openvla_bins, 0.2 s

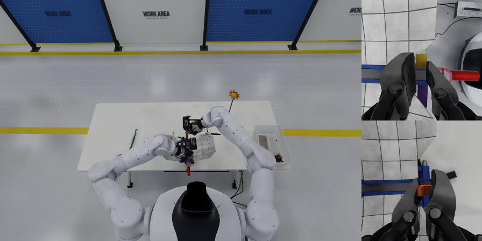R 36 68 1219, -68 41 61, -3 -84 54, 13. L 60 213 1187, 69 36 63, 7 83 -56, 11. Camera 1335, -3 -55 -84

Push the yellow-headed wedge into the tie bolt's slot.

128 128 128 128 128 128 0 127 128 129 135 134 133 0
